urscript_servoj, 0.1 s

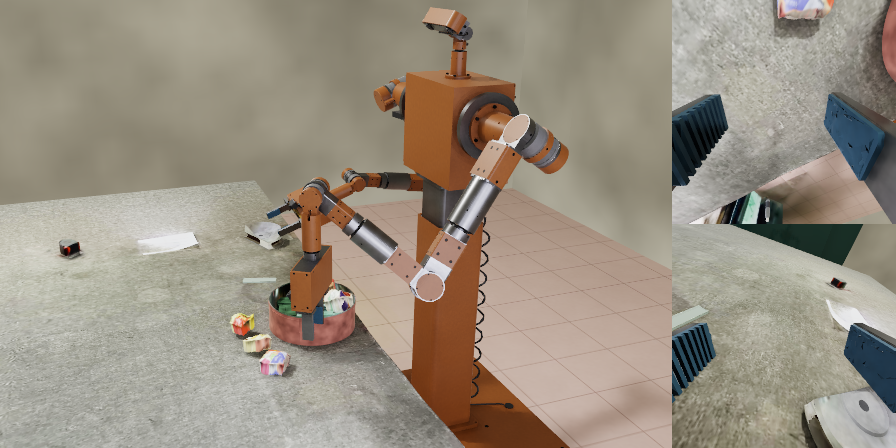R joints 69 -70 -84 -120 13 29 -8, 389 -384 114, 94 1 -33, 11 -96 27, 88. L joints -126 -85 114 -98 -22 128 4, 509 340 140, -1 0 -100, -57 -82 0, 65. Camera 941 1680 888, -32 -88 -34, -94 34 0
servoj([1.2051, -1.2232, -1.4669, -2.0889, 0.2186, 0.5022, -0.1338]) # right
rq_move(0) # right
servoj([-2.1928, -1.4910, 1.9874, -1.7100, -0.3868, 2.2380, 0.0634]) # left
rq_move(67) # left

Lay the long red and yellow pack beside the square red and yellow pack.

servoj([1.2221, -1.2245, -1.4708, -2.1024, 0.2323, 0.5476, -0.1478]) # right
rq_move(64) # left
